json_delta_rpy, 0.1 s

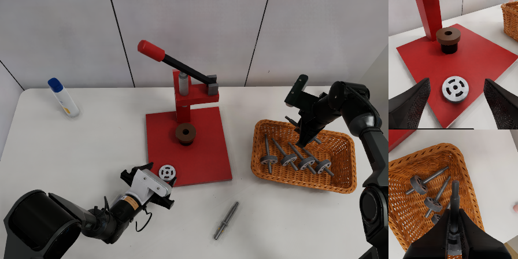R 410 -299 168, 19 13 -97, 84 -53 9, 10. L 312 89 83, 74 -50 -45, -55 -83 0, 74. Camera 6 5 927, 47 -1 -88, -2 -100 0

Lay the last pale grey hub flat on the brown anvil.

{"right": {"grip": 0.00}, "left": {"position": {"x": -0.5, "y": -0.2, "z": -0.2}, "grip": 0.75}}
